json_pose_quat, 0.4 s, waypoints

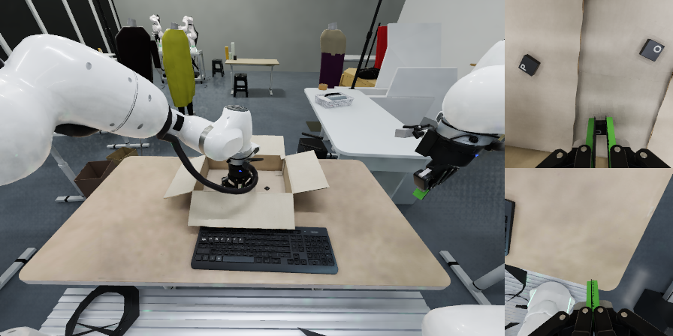R 314 -474 214, 0 0 -100, 34 -94 0, 0. L 486 18 29, 0 0 -100, 16 -99 0, 14. Camera -53 -23 574, 79 -1 -61, 0 -100 2
{"right": {"position": [0.314, -0.474, 0.214], "rotation": [0.000, -0.985, -0.175, -0.001], "gripper": 0.000}, "left": {"position": [0.486, 0.018, 0.029], "rotation": [0.000, -0.997, -0.083, -0.002], "gripper": 0.014}}

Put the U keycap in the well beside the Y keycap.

{"right": {"rotation": [0.001, -0.985, -0.175, -0.002]}, "left": {"position": [0.480, 0.018, 0.111], "rotation": [-0.001, -1.000, 0.026, -0.004], "gripper": 0.000}}
